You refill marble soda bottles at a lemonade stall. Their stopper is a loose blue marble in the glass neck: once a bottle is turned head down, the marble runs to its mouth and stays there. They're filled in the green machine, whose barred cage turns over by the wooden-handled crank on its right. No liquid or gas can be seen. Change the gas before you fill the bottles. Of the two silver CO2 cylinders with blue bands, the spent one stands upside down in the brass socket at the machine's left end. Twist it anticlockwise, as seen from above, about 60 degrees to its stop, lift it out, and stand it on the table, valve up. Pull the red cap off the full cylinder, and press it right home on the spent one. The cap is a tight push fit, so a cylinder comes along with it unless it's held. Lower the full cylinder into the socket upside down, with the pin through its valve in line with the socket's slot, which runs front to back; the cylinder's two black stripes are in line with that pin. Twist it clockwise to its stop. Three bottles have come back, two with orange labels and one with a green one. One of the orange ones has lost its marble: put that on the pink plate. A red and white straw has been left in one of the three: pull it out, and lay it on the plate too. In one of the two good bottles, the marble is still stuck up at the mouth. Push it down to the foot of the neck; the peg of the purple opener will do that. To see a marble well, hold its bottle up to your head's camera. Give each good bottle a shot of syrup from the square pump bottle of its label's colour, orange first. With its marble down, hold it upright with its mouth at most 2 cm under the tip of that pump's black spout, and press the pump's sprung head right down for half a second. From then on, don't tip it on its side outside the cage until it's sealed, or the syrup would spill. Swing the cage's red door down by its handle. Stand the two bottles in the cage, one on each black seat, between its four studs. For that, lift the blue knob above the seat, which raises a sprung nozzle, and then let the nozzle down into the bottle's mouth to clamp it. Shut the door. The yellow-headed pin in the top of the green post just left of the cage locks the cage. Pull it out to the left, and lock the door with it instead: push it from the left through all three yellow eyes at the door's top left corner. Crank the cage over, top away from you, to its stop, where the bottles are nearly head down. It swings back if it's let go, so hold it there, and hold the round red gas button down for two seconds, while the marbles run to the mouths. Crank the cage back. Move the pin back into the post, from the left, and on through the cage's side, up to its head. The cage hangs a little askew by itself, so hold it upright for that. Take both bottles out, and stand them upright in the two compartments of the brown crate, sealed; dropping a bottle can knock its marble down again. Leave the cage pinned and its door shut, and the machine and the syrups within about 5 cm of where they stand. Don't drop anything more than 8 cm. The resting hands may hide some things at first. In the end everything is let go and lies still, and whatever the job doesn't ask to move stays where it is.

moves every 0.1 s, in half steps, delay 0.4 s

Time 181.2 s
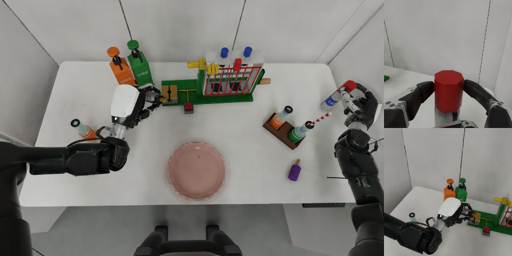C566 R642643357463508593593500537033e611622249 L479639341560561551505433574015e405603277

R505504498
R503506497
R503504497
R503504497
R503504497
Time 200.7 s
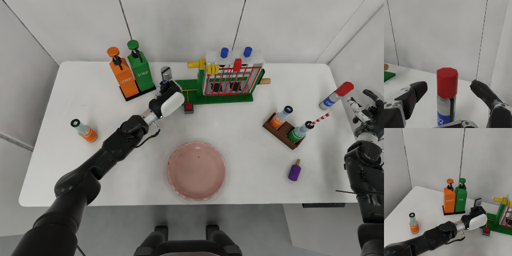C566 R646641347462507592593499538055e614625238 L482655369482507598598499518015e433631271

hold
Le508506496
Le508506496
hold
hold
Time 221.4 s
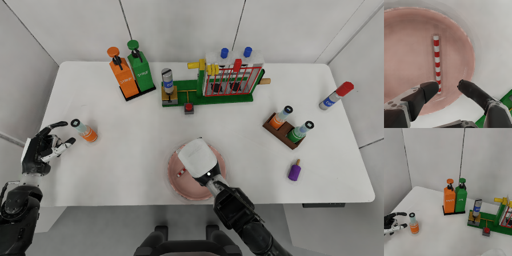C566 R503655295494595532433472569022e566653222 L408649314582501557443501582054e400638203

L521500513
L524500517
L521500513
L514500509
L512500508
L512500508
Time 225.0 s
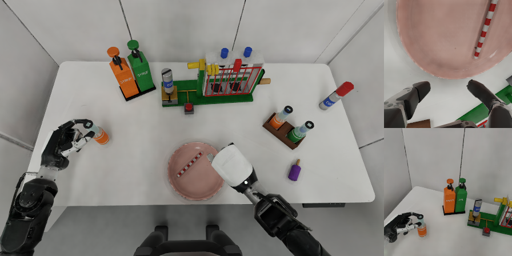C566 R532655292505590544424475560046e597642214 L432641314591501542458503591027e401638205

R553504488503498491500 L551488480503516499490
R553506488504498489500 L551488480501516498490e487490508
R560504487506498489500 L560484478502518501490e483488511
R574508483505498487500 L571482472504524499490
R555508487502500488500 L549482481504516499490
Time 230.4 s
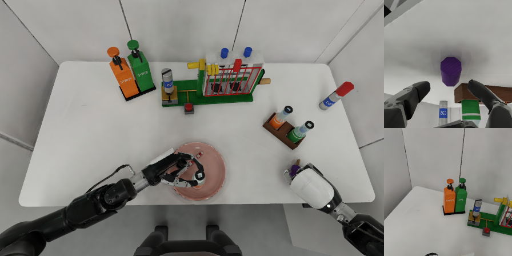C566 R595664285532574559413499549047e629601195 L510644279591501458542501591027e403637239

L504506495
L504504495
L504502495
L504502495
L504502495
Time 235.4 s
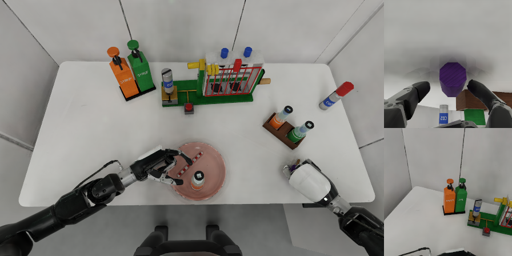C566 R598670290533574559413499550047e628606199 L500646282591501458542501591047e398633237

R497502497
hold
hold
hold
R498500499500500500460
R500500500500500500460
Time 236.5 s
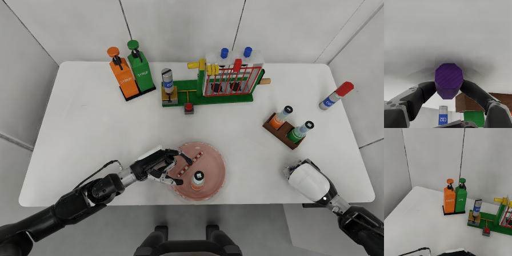C566 R598670290533574559413499550026e627607199 L500646282591501458542501591047e398633237

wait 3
R500480500 L482488521505496504460
R500460500 L466478543512494508460
R500464500 L469480540510494508475
R512452508499506504490 L469478542511494510492
R519440513494512513490 L465478545511492512500
R517446512497508508490 L471482536509494510500
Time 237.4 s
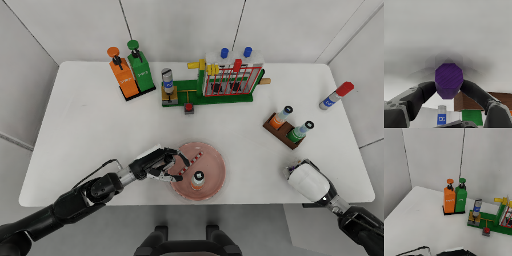C566 R597669290532574559413498549026e628605199 L498646285591503459541500591020e397632238

R523452519496510511490 L467476541512494508500
R528452522490518522490 L462474548513492511500
R526464517494512513490 L470480538509494510500
R528460522494514513490 L469478542509494510500
R530454525490520522490 L462476548511492512500
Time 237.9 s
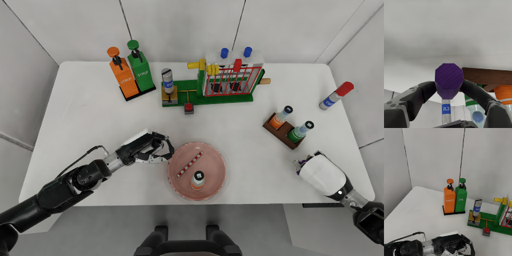C566 R599657292529578555416492554026e631597200 L491641294592513464537495593000e392625242

R528464522494514513490 L470484538509492510500
R530460525494514513490e511456523 L467478541509492510500
R528454529490518522490e512450527 L462476548511492512500
R526464524494512511490 L470484538509494511500
R524462527494512511490 L467476541511494510500
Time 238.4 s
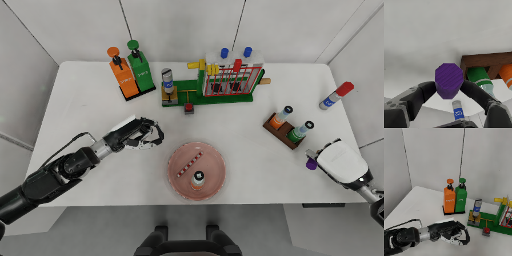C566 R605647297520587544428482567026e634589203 L482634305593524472531489594000e388618245

R521456532490518522490 L462474548511492512500
R520464528495512513490 L470482538507492511500
R516460535495512513490e505472527 L469476542509492511500e495486509
R510458537490516524490e504472533 L462474548511492512500e496482511
R514466532495510513490 L470480538508494509500
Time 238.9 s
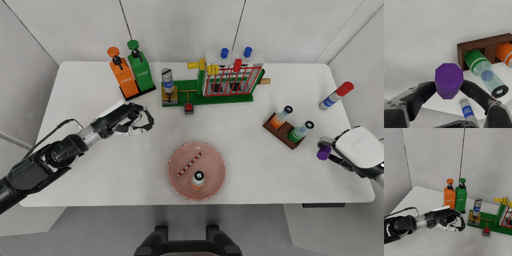C566 R608641301508594534441477577026e636582207 L476630313592532478528485595000e386613247

R506466538495510515490 L467478541509492511500
R496466543489514526490 L462474548510492514500
R498468537494508517490 L472480537509494511500
R491466544495508520490 L469476542509492511500
R484470547490512528490 L464474549508490513500
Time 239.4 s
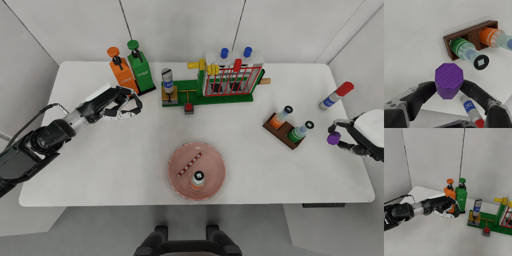C566 R611632309494596527456473586026e637578213 L468625324590542486524480595000e385608250

R489474538495508520490 L472478539507492511500
R483472543495506520490 L471476543507492511500
R476474545488510528490 L465476552508492513500
R483478538493508521490 L471480541507492511500
R479478537493506521490 L471478543507492511500
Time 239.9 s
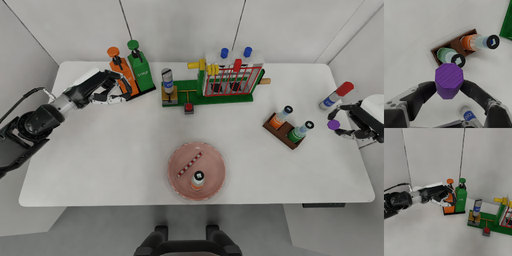C566 R609627316478596520468474591026e636581219 L461620333586550494520476595000e384603253

R470480538486508527490 L467476552507492515500
R476484532491506520490 L476480545505492510500
R473484531490504522490 L479478548505492510500
R466488531482504528490 L476478557506492515500
R474492525487504519490 L483482545504494512500
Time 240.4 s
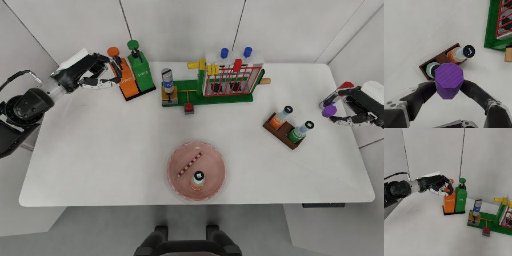C566 R604623324460591513479477595026e635586226 L454616343581558502517473595000e385599257

R470490526489504520490 L489482549504494512500
R464492526483504526490 L488488559503492516500
R472496520487502521490 L494490549502494511500
R473498518488502517490 L499484546503496510500
R475500517485504518490 L500486544502496511500
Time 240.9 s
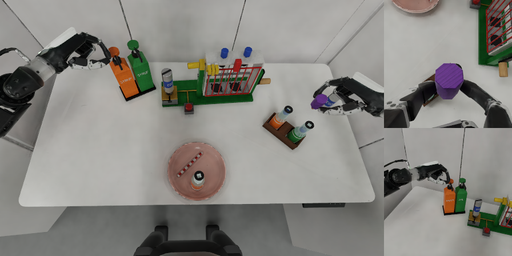C566 R597621329444583504486485598026e633591235 L447611355574566510514470594000e387594263

R475500517486504516490 L502486543503496510500
R478500514489502513490 L505486535504498508500
R486506510495500509490 L507502523502500505500
R494512506e497496508 L507514515
R497518501497500503490e501494503 L505520510501500504500
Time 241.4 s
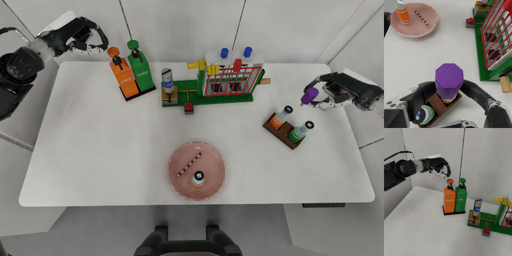C566 R589622333430571496491497600026e630594241 L444608367565574516512469594000e392590271

R502516501 L503522510
R505510504 L504520508
R501508504499502502490 L504518508
R499510502 L504520508501500503500
R499508502 L504514506
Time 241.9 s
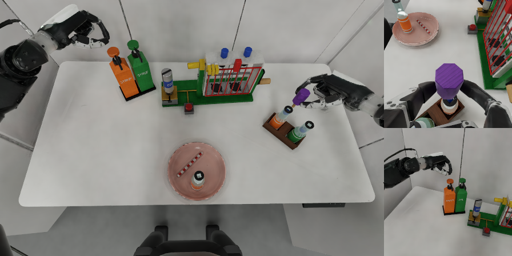C566 R587625334427568492490501599026e629596244 L444609371563576517513469594000e395589274

R499504502 L506510502
L504506501
L504504501
L504504501
L504506499
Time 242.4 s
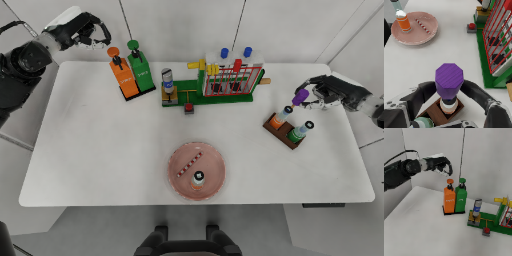C566 R587626334426567492490501600026e628596244 L444612372562577517513468594000e397590275

L503504499
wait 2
R498508499
R496514499
R496518499
R497520497
R500516500
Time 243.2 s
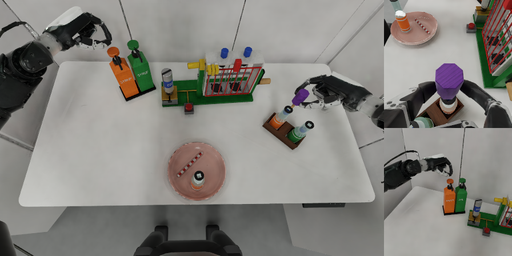C566 R587627335426567493491500600026e628597244 L444612372562577518513468594000e397590275

R502514501
R502512501
R500512500
R500514500
R500514500
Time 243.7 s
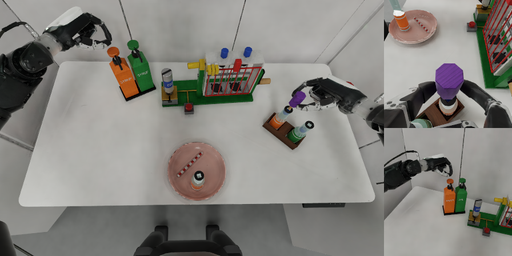C566 R586630335426567493491500600026e627598244 L444612372562577518513468594000e397590275

R503510499
R501506498
hold
hold
hold
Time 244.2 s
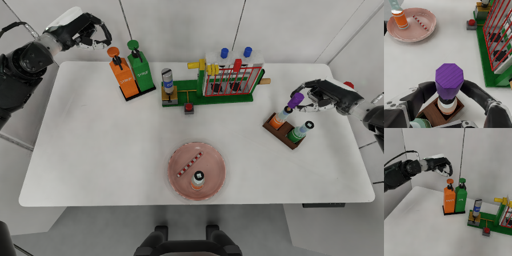C566 R586632335426567493491500600026e627600245 L444612372562577518513468594000e397590275

R501510498
R501516498
R501520498
R501522498
R501518498
R501516498
R501518498
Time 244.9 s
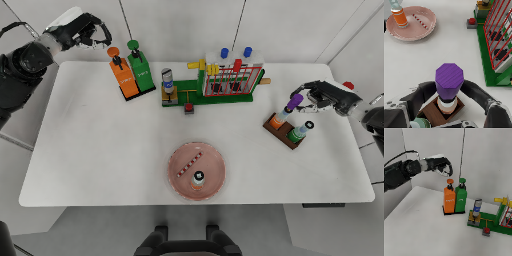C566 R586634335426567493491500600026e627601244 L444612372562577518513468594000e397590275

R501516498
R501518498
R501518498
R501518498
R501512498
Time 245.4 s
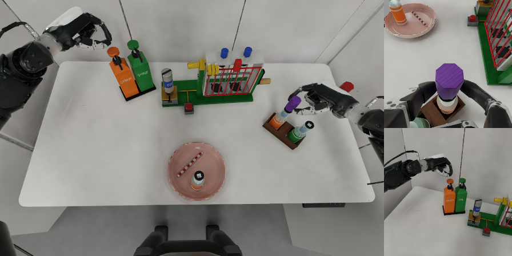C566 R586637335426567493491500600026e626602245 L444612372562577518513468594000e397590275

R501512496
R501510496
R501510496
R501510496
R501510496
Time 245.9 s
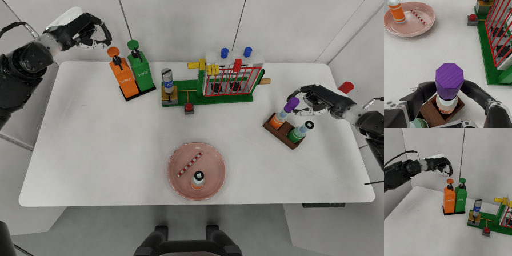C566 R586639335426567493490499600026e625603245 L444612372562577518513468594000e397590275

R501510496
R501510496
R501508496
R501508496
R501508496
R503506499
R501508498
R501508498
R503506499
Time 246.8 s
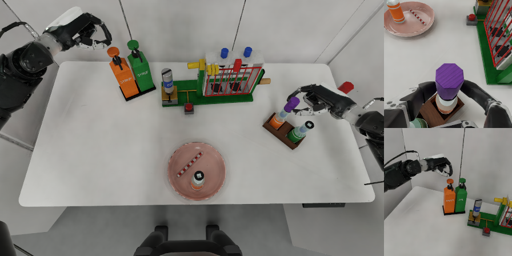C566 R586639336426567494491498600026e625603245 L444612372562577518513468594000e397590275

R503506497
R503508497
R503508497
R501492496
R501476498
R503462499
R500448500
R501430498507498498490
R499416496512496496490
R501424479520490486490
R503440465527486476490
R505460453531482472490
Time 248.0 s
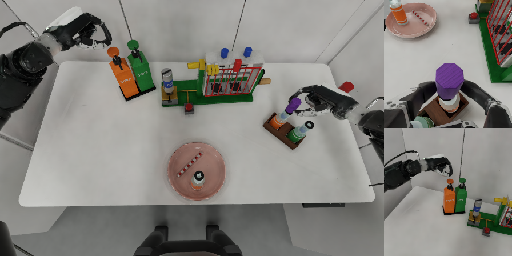C566 R587637334427568492492503600026e627601243 L444612372562577518513468594000e397590275

R503472448528482474490
R504478446526482473490
R504480446527482471490
R503482448524482472490
R502488446522482472490
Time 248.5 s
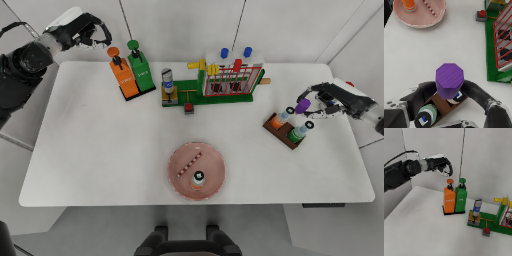C566 R588627327440580497482490598026e632592236 L444612372562577518513468594000e397590275

R503492448522482472490
R500496449522482472490
R502504452520482471490
R500510451519482470490
R500518458518482472490
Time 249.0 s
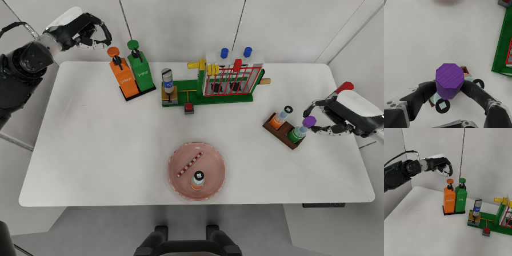C566 R591627315463593509464477591026e636583224 L444612372562577518513468594000e397590275

R500526462518482472490
R505534468516484472490
R504536470516484472490e499496489
R503540473516484472490e499506491
R503546473514482471490
